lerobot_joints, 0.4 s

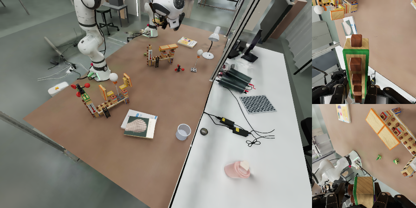R joints 13 9 9 -94 51 87 10, 435 -122 450, -45 65 -61, -6 -70 -71, 58. L joints -37 6 -22 -113 22 171 96, 403 -118 452, 46 -66 -59, 7 69 -72, 32. Camera 865 -1173 860, -23 55 -80, 89 46 6
{"right_j1.pos": 12.5, "right_j2.pos": 8.7, "right_j3.pos": 9.2, "right_j4.pos": -94.4, "right_j5.pos": 50.5, "right_j6.pos": 87.2, "right_j7.pos": 9.9, "right_grip.pos": 66, "left_j1.pos": -36.6, "left_j2.pos": 6.2, "left_j3.pos": -21.6, "left_j4.pos": -113.1, "left_j5.pos": 22.0, "left_j6.pos": 171.3, "left_j7.pos": 96.1, "left_grip.pos": 36}

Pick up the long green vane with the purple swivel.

{"right_j1.pos": 12.4, "right_j2.pos": 8.7, "right_j3.pos": 9.2, "right_j4.pos": -94.5, "right_j5.pos": 50.4, "right_j6.pos": 87.3, "right_j7.pos": 9.8, "right_grip.pos": 65, "left_j1.pos": -36.4, "left_j2.pos": 5.4, "left_j3.pos": -21.9, "left_j4.pos": -113.9, "left_j5.pos": 21.3, "left_j6.pos": 171.0, "left_j7.pos": 96.6, "left_grip.pos": 0}
